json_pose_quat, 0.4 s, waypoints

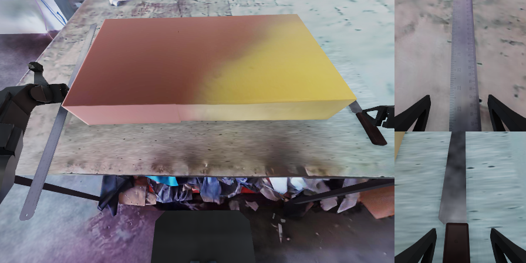R 564 -605 44, 74 1 -67, 2 -100 1, 63. L 685 577 23, 71 11 -70, 14 -99 -2, 67. Base. Camera 221 24 503, 50 1 -86, 0 -100 -1
{"right": {"position": [0.564, -0.605, 0.044], "rotation": [0.002, 0.914, 0.010, 0.405], "gripper": 0.063}, "left": {"position": [0.685, 0.577, 0.023], "rotation": [0.035, -0.920, -0.060, -0.386], "gripper": 0.067}, "base": [0.000, 0.000, 0.000]}

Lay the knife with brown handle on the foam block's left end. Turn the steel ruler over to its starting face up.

{"right": {"position": [0.565, -0.605, 0.034], "rotation": [0.001, 0.915, 0.010, 0.404], "gripper": 0.064}, "left": {"position": [0.685, 0.579, 0.014], "rotation": [0.035, -0.921, -0.062, -0.384], "gripper": 0.068}}
